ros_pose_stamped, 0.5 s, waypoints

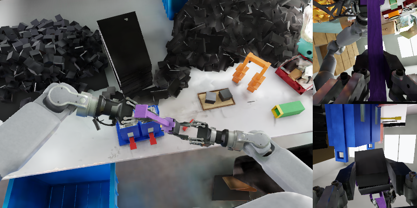R 408 -109 157, 51 86 -8, -86 50 -11, 44. L 417 -22 301, -33 -88 -33, 87 -42 25, 18. Camera 119 69 941, 47 -15 -87, -30 -95 0
right_pose: {position: {x: 0.4077, y: -0.1092, z: 0.1567}, orientation: {x: -0.399, y: 0.618, z: 0.301, w: 0.607}}
right_gripper: {position: 0.0437}
left_pose: {position: {x: 0.4171, y: -0.0215, z: 0.3011}, orientation: {x: 0.727, y: 0.370, z: -0.428, w: 0.388}}
left_gripper: {position: 0.0179}

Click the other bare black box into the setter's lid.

right_pose: {position: {x: 0.4104, y: -0.1058, z: 0.1628}, orientation: {x: -0.430, y: 0.552, z: 0.307, w: 0.645}}
right_gripper: {position: 0.0310}
left_pose: {position: {x: 0.4151, y: -0.0221, z: 0.3015}, orientation: {x: 0.728, y: 0.368, z: -0.430, w: 0.387}}
left_gripper: {position: 0.0033}
